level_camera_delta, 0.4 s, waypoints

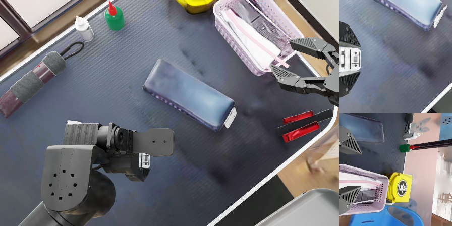R 236 781 268, -61 59 53, 64 -3 76, 61. L -59 900 70, 22 98 -1, -2 0 -100, 44. Camera 960, 0 98 19, 100 0 0

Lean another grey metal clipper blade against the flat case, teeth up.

R500500500500500500501 L516493520505550518489
